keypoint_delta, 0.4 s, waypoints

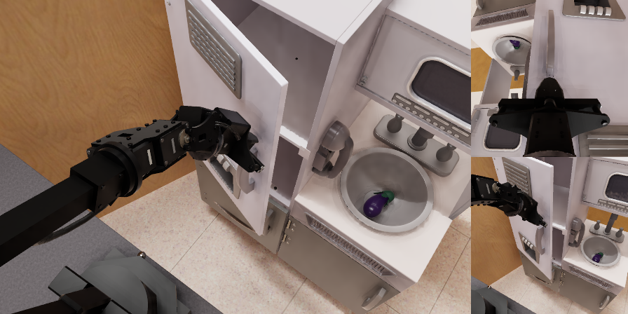R 15 493 286, 49 78 39, -64 1 77, 0. Camera 827, 0 88 47, 100 0 0

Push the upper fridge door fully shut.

R554501520491498519488497516
